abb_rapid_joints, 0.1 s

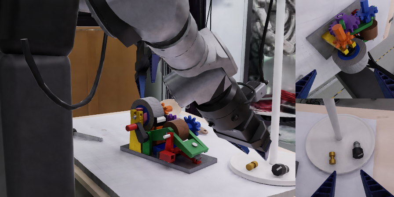R joints -3 -50 40 -101 6 23 -34, 372 -237 75, 73 24 -64, 26 -96 -6, 45. L joints -38 47 -35 -80 92 83 78, 305 134 163, -24 -56 -79, -10 -80 60, 102. Camera -261 -909 385, 47 86 -21, 88 -48 0
T_ROB_R: MoveAbsJ [-3.0,-49.8,39.5,-101.3,5.6,23.1,-34.1], vmax, fine, tool0;
T_ROB_R: g_MoveTo 44.7;
T_ROB_L: MoveAbsJ [-37.9,46.6,-34.6,-80.3,92.0,83.4,78.0], vmax, fine, tool0;
T_ROB_L: g_MoveTo 102.1;

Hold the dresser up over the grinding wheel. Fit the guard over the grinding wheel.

T_ROB_R: MoveAbsJ [-4.2,-48.8,39.3,-99.2,6.4,23.9,-34.7], vmax, fine, tool0;
T_ROB_R: g_MoveTo 43.9;
T_ROB_L: MoveAbsJ [-37.2,47.7,-34.1,-81.7,91.6,82.8,79.9], vmax, fine, tool0;
T_ROB_L: g_MoveTo 103.4;
